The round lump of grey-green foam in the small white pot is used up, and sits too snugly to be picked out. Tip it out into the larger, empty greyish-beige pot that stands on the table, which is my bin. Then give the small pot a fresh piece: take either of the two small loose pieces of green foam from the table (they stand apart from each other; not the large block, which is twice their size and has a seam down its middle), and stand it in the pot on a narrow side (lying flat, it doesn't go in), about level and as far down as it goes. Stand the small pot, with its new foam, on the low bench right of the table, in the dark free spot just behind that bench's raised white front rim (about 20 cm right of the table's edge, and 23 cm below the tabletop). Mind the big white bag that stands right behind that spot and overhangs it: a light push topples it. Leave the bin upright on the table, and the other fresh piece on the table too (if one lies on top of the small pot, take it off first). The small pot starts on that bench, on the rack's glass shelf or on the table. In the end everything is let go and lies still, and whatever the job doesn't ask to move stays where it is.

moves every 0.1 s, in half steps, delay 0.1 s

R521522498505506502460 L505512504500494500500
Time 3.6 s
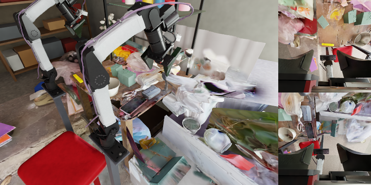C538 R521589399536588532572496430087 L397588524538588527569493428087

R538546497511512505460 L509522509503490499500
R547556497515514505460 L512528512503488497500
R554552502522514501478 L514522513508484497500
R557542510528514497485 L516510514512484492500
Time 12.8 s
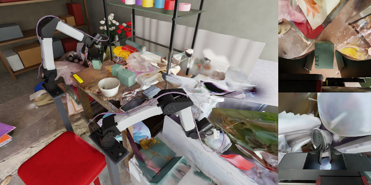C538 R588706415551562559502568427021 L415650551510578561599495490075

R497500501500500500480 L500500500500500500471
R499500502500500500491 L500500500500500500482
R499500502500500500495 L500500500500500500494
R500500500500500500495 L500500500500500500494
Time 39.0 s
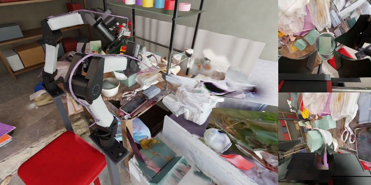C538 R481619451507558581539573444006 L474600463561579504513496401063

L503498499
L503498499
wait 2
R522506479500510500495 L477496512
R546512461502522501495 L454494525
R550514457502524501495 L445492530
R551518444502528501495 L440468537500502491500
R555520441502532501495 L442454542500504485500
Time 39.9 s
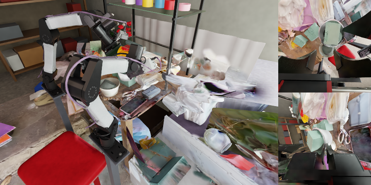C538 R489620446516557581533574441006 L465602467557582506515497401063

R561524437501534503495 L436460540500506485500
R564526434501534503495 L440468537499506487500
R566524435501530503495 L449472532499508488500
R565526433501528503495 L452476529499508488500
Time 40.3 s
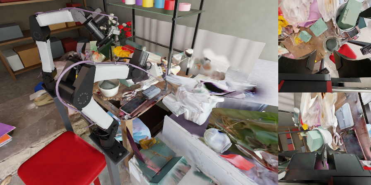C538 R501622436530557577521574437006 L455599473558581507516497401063

R561524433501524503495 L464480521500508491500
R552524433502516501495 L471484516500508491500
R548524436500510500495 L478484510500508491500
R524520456 L482490507499508493500
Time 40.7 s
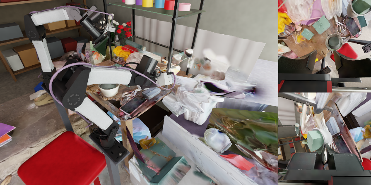C538 R512624427540557572512575435006 L451598476559581506515496401063

R523520458500500500495 L488486503500506491500
R527524453499500502495 L493486501500506491500
R543530438499506502495 L494486499500506491500
R527532455 L496488500500506491500
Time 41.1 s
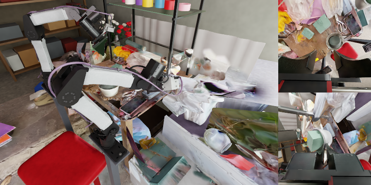C538 R522625418546555569508575435006 L450598476559581506515496401063

R524534460498500504495 L496488500500506491500
R528534458498500504495 L497486501500506491500
R544534445498504504495 L502488501501504494500
R529528460 L504496500
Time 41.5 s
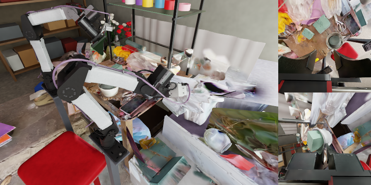C538 R528628411549556567504575434006 L449596476562579505513496401063

R529520465501500503495 L504502500
R537512462503500499495 L503504499
R553512449503504499495 L502504501
R538508464 L500504500
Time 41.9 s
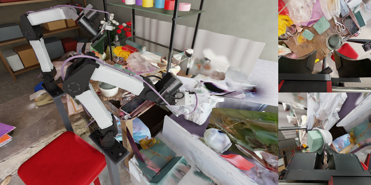C538 R536631403552557564499575434006 L449596476562578504512496401063

R536518472501500498495 L500504500
R538528473501502498495 L500504500
R546538466502506501495 L500504500
R547552468503508499495 L500504500
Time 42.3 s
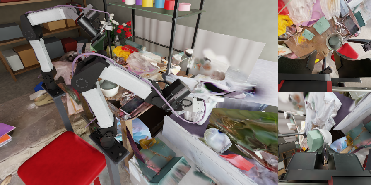C538 R543635398554558561496574433006 L449596476562578504512496401063

R546558476502506496495 L500504500
R545566483502506496495
R541576486501506498495 L500504500
R538582484503508499495
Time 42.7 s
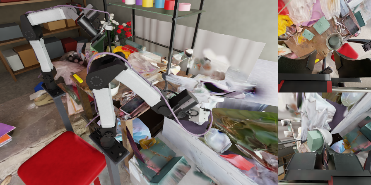C538 R552645394558557559494575434006 L449596476562578504512496401063

R536586483502510501495
R522564486502510501495
R520566489501510503495
R525570489498512504495
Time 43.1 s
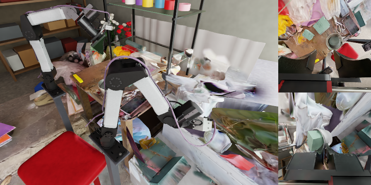C538 R559655393561555557493575434006 L449596476562578504512496401063

R530592487497514507495
R521570487499512508495
R533560495495510506495
R542556503493510506495
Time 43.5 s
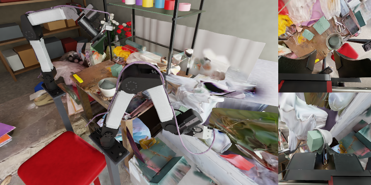C538 R563666392561558554488574433006 L449597476562578504512496401063

R547572508491510511495
R524568506492508514495
R511566516490504517495
R507560518490504517495
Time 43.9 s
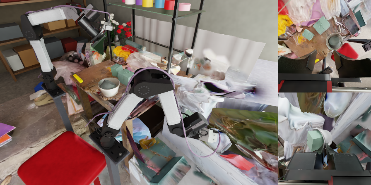C538 R570673392562561550485571431006 L449597476562578504512496401063

R507562518489504519495
R495566515489504524495
R484566511490504526495
R479560508493502525495
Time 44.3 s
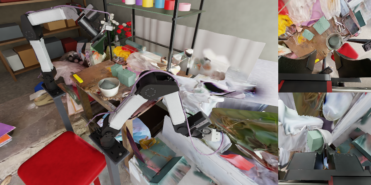C538 R576677394561564547484568429006 L449597476562578504512496401063

R477556507494502524495
R474554508495502522495
R475554511493502521495
R475552511493502521495
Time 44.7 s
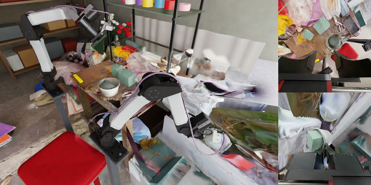C538 R577680395560566546482567428006 L449597476562578504512496401063

R478552510493502521495
R475546506495502522495
R472542505496502520495
R467540505496502520495
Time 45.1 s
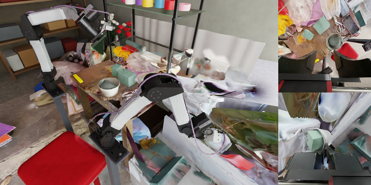C538 R578682395559567545481565427006 L449597476562578504512496401063

R465538504496502518495
R467538505496500518495
R467538505496500518495
R469534506497500516495
